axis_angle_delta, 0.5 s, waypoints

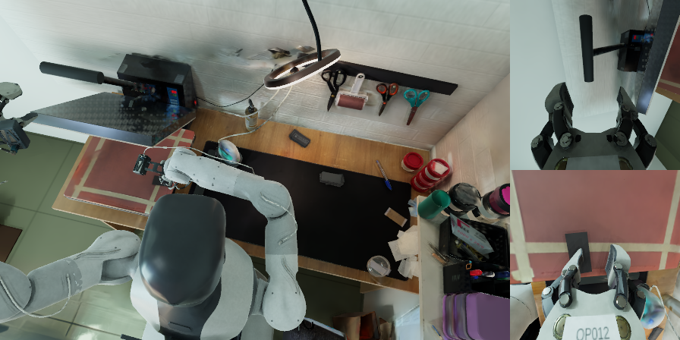R 345 290 126, 14 54 -83, 99 -1 17, 43. L 269 486 605, 92 -31 -23, -25 -1 -97, 83. Camera -55 -176 1234, 41 11 -91, 25 -97 0

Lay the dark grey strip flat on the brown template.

right position: 0.1 -2.9 0.0; gripper: 4.3
left position: 0.0 0.0 0.0; rotation: 0.40 0.61 -0.68 0.1; gripper: 8.4
